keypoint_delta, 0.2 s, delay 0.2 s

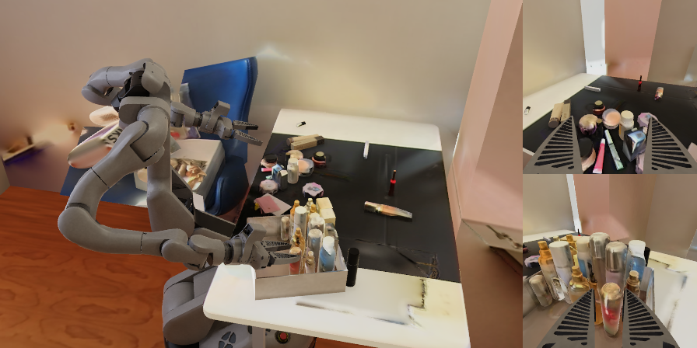R 95 1126 1207, 81 40 43, 46 1 -89, 48. L -15 1048 1810, 93 35 12, 13 -1 -99, 119. Camera 1248, 0 56 83, 100 0 0

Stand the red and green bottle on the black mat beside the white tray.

R508503502510503480490502516
